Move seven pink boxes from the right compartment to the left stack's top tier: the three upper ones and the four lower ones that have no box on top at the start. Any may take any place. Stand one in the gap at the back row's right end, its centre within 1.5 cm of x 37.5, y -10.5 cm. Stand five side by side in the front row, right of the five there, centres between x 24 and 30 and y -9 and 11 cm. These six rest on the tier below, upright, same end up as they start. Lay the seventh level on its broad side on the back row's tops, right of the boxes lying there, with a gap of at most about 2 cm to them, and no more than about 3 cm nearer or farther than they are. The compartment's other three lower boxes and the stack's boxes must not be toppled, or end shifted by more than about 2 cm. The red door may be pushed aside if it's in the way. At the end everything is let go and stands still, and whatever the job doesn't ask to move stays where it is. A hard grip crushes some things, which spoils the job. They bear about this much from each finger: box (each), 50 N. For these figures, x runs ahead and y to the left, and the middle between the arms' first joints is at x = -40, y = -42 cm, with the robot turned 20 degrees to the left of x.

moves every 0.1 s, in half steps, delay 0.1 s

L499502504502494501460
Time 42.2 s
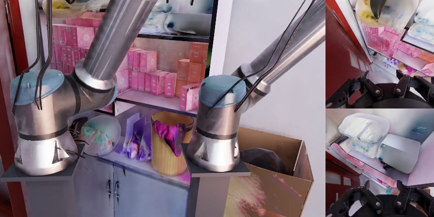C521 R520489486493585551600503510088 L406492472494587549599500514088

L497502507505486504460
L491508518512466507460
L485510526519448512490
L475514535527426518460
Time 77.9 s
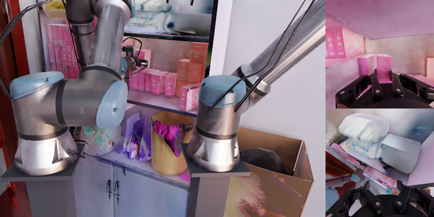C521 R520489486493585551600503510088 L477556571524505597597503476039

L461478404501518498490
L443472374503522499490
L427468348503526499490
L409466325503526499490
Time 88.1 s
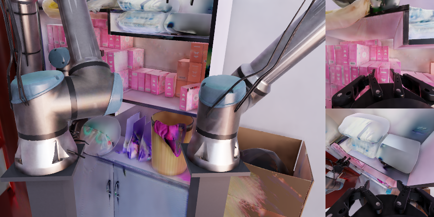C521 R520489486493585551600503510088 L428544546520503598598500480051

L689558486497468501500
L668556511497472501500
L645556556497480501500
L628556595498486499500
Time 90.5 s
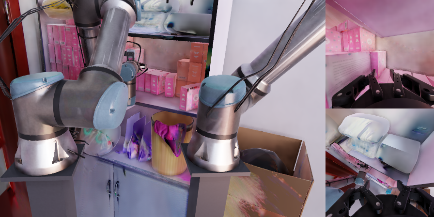C521 R520489486493585551600503510088 L469561571501505600600500499050

L498500553
L498500542
L498502527
L500502517
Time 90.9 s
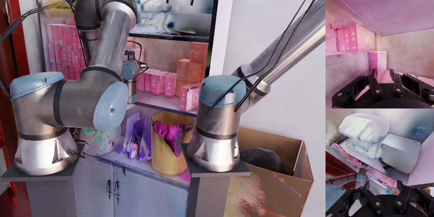C521 R520489486493585551600503510088 L470560577501505600600500499050

L499502508
L499502504
hold
hold
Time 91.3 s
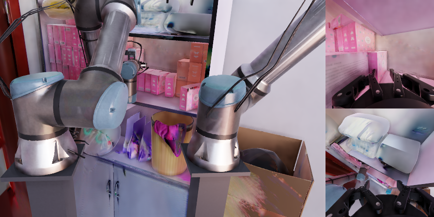C521 R520489486493585551600503510088 L469560578501505600600500499051

hold
hold
L499500502
hold
hold
hold
L501500503
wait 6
L505502498
L510502496
L514502493
L519502490
L522502489
L524502488
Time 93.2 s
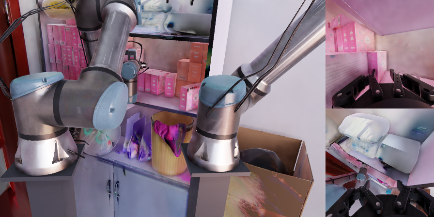C521 R520489486493585551600503510088 L470561578500505600600500500051

L524502488
L524500488
L524500488
L523500490
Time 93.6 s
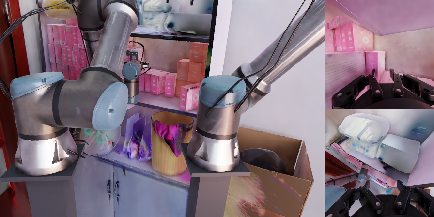C521 R520489486493585551600503510088 L473561577500505600600500500051

L518498492
L518498492
L518498492
L516498493
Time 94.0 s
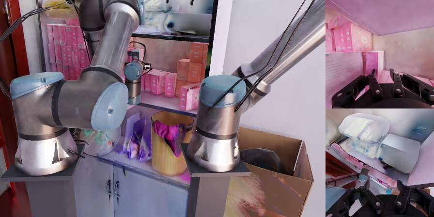C521 R520489486493585551600503510088 L475561576501505600600500499051

L516498493
L516498493
L515498495
L513498494
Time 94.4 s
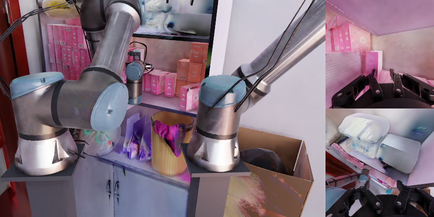C521 R520489486493585551600503510088 L477561575501505600600500499051

L512498496
L512498496
L510498497
L510496497
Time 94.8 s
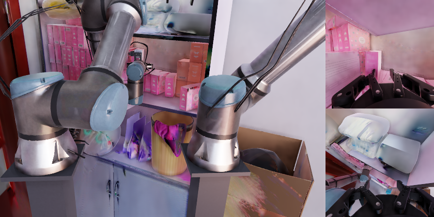C521 R520489486493585551600503510088 L478561575501505600600500499051

L510496497
L509496499
L509496499
L509496499
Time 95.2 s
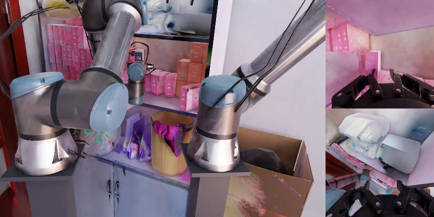C521 R520489486493585551600503510088 L479561575501506600600500499051

L509498499
L512498498
L512498498
L510498497
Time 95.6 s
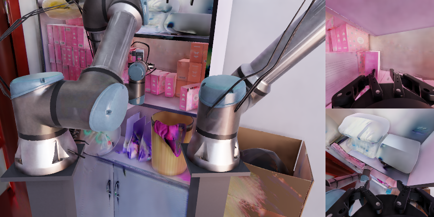C521 R520489486493585551600503510088 L480561575501505600600500499051

L507500499
L504500500
hold
hold
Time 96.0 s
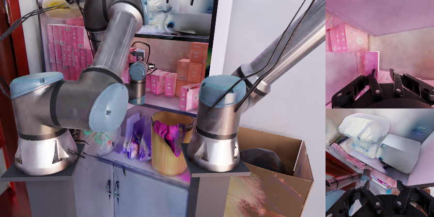C521 R520489486493585551600503510088 L481561575501505600600500499051

L500500500
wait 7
L500500496
L500500494
L500500489
L499500487
L490496487500502500508
L480492490500504500508
L462486493502506501508
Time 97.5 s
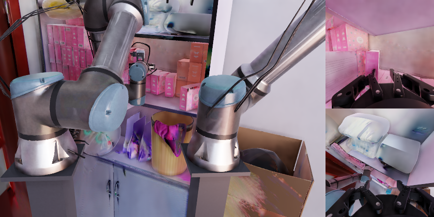C521 R520489486493585551600503510088 L480561573501506600600500499051

L446482495502508501508
L443482497502510501500
L445482497502510501500
L459486505500508500500
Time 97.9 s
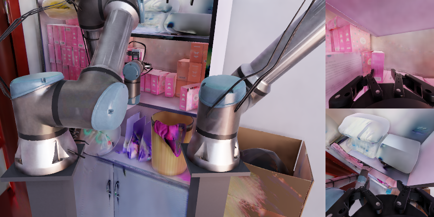C521 R520489486493585551600503510088 L474560573505506600600500495059

L473488513
L487492523
L494494530
L497492533
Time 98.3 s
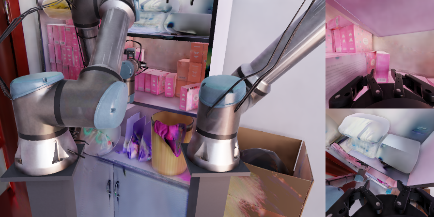C521 R520489486493585551600503510088 L472559574507506600600500493059

L499496534
L500500526500500500460
L500500517500500500460
L499500508500500500460
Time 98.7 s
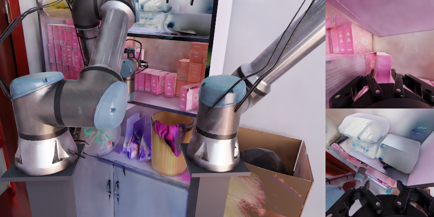C521 R520489486493585551600503510088 L472559578507506600600500493059

hold
L498500499500500500460
L498500499500500500464
L499496497500500500464
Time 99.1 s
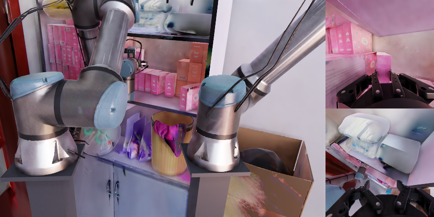C521 R520489486493585551600503510088 L472559579507506600600500493036

L498490495500500500464
L499486491
L497482490
L499482491
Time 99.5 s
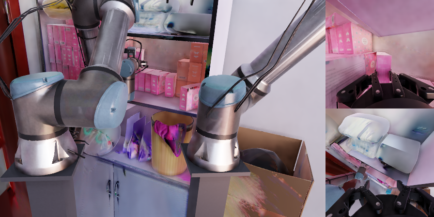C521 R520489486493585551600503510088 L472558578507506600600500493036

L499484493
L500488496
L499492497
L498492499
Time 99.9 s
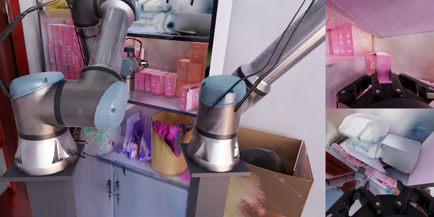C521 R520489486493585551600503510088 L472557578507506600600500493036

L498494499
L498494499
L498496499
hold
